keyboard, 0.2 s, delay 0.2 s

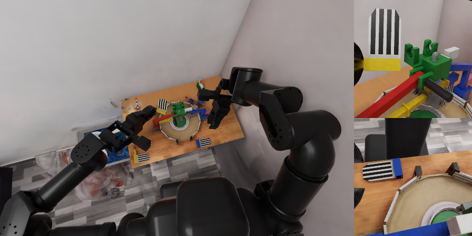R 161 795 227, -23 85 -48, -9 47 88, 31. L -123 727 281, 56 44 70, -17 89 -43, 10. Camera 908, -1 95 31, 100 1 0

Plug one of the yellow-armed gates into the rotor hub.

L> d9 r21 s4 i7 q1 l3 x10
